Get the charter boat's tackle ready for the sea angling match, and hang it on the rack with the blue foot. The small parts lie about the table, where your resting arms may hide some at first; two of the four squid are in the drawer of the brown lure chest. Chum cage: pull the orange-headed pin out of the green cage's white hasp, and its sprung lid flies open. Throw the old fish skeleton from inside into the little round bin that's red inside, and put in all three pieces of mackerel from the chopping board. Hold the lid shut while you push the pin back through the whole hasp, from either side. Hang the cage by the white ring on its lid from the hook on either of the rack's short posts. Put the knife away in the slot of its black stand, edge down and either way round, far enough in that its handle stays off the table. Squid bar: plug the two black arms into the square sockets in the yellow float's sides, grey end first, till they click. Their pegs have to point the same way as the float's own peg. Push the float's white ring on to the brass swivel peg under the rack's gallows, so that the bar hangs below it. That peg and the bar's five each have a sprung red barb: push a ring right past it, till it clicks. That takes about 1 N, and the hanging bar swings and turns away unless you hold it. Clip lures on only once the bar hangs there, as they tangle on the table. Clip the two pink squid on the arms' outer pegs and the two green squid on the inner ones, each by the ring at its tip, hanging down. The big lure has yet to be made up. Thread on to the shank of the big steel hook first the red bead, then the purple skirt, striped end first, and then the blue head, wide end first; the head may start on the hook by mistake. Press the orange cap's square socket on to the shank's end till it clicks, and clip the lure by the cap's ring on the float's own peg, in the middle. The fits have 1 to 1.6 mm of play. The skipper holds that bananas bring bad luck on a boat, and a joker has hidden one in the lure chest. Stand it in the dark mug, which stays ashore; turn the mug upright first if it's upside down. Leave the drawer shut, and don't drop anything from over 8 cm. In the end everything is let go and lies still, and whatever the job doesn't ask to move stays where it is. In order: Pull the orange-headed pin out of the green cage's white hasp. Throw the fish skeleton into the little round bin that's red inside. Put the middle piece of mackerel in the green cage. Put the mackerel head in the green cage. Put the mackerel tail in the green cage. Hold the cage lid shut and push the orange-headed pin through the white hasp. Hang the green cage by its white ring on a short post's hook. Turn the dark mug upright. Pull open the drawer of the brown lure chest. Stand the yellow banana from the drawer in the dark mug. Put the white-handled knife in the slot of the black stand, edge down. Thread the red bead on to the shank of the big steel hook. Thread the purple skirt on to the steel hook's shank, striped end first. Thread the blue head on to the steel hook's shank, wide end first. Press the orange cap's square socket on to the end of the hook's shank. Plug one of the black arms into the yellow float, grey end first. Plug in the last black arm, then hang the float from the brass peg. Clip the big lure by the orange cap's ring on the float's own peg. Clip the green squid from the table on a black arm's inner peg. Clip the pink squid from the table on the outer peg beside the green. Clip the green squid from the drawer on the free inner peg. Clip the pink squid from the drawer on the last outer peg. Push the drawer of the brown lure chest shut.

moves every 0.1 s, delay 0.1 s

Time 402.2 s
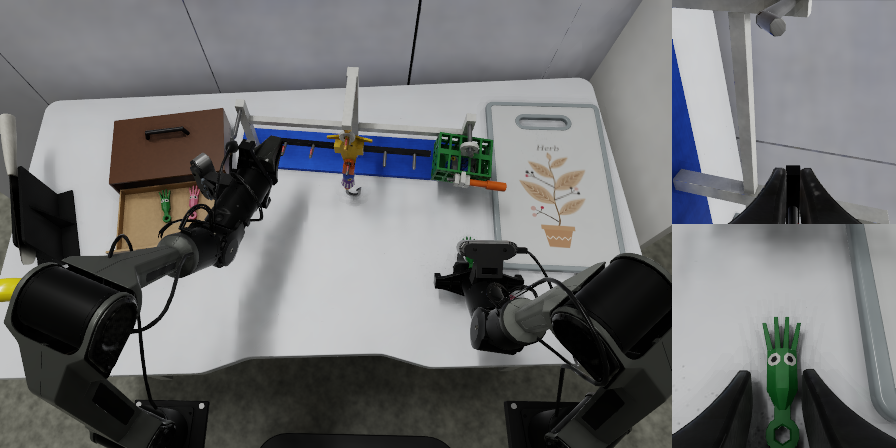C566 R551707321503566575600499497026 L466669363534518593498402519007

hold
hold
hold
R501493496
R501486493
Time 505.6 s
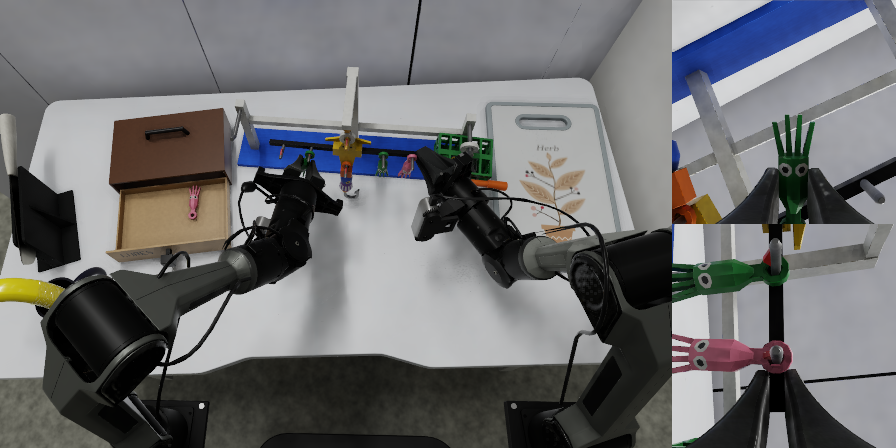C566 R529670355445506583508401513007 L479675355504542591412459523015

L502501507
L502501507
L502501508
L501500508
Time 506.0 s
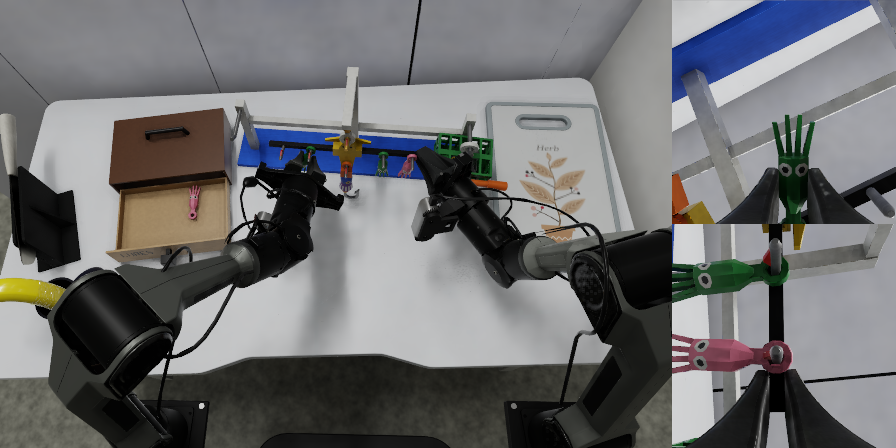C566 R529670355445506583508401513007 L479675357504542591412459523015

L502500508
L501500510
L500500500500500500490
L500500500
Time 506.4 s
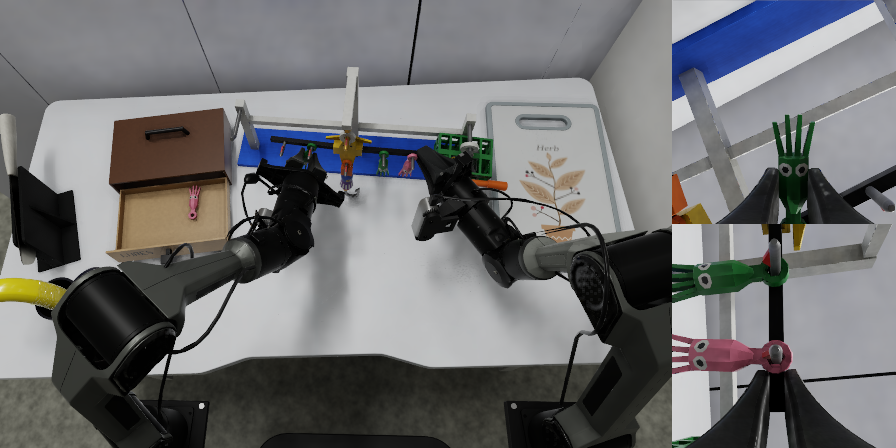C566 R529670355445505584507401511007 L479675359504542591412459523015

L500500499
L499500498
L499500497
L499499497
L499499497
L498500497
